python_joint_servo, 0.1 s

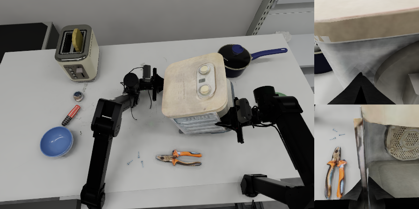R joints -1 76 66 -74 -54 -74, 225 -180 173, 12 81 -57, 98 -19 -6, 3. L joints -20 143 95 70 73 -13, 464 -34 103, -9 -99 8, -99 8 -8, 0. Camera -41 53 857, 47 -2 -88, -7 -100 -2
right.servo_j([-0.020, 1.322, 1.160, -1.292, -0.949, -1.296])
right.gripper.move(0.003)
left.servo_j([-0.355, 2.495, 1.652, 1.227, 1.268, -0.219])
left.gripper.move(0.000)

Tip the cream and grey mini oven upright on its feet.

right.servo_j([-0.116, 1.310, 1.062, -1.244, -1.004, -1.454])
right.gripper.move(0.000)
left.servo_j([-0.371, 2.493, 1.676, 1.208, 1.262, -0.220])
